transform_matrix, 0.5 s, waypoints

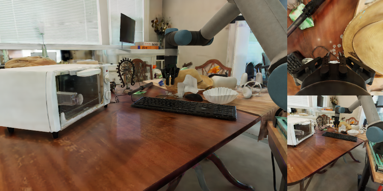R 588 -435 81, 0 -1 -100, -50 -87 0, 30. Camera 275 624 258, 41 -88 -23, -91 -42 0
matrix: 0.866 -0.500 0.002 0.588 -0.500 -0.866 -0.006 -0.435 0.005 0.004 -1.000 0.081; gripper: 0.030

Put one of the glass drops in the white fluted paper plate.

matrix: 0.866 -0.500 -0.002 0.589 -0.500 -0.866 -0.001 -0.432 -0.001 0.002 -1.000 0.026
